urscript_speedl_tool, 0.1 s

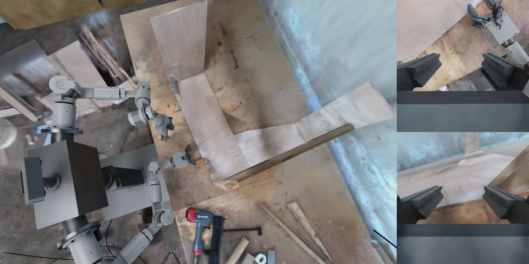R 9 1360 168, 87 33 37, 31 21 -93, 72. L -176 1149 272, 10 99 -1, -21 1 -98, 73. Camera 1404, 0 97 23, 100 0 0

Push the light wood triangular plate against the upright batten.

speedl(in_tool([0.007, -0.017, -0.008, 0.00, 0.00, 0.00]), a=5) # right
rq_move(1) # right
speedl(in_tool([0.000, 0.000, 0.000, 0.00, 0.00, 0.00]), a=5) # left
rq_move(0) # left
